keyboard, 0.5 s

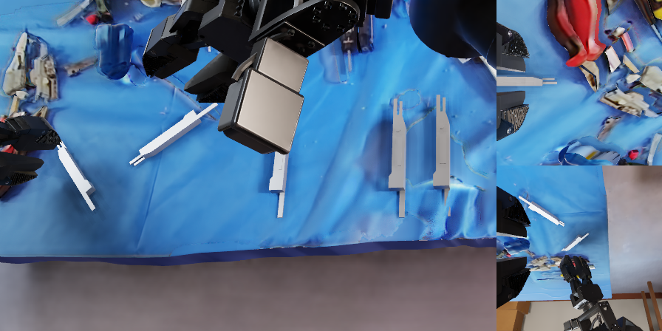R -265 494 359, -81 58 14, -56 -81 16, 24. L -558 654 401, 10 93 34, 78 -29 56, 24. Camera 708, -33 84 43, 93 36 0

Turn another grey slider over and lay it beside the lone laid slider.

L> d32 f11 s27 k7 q1 j14
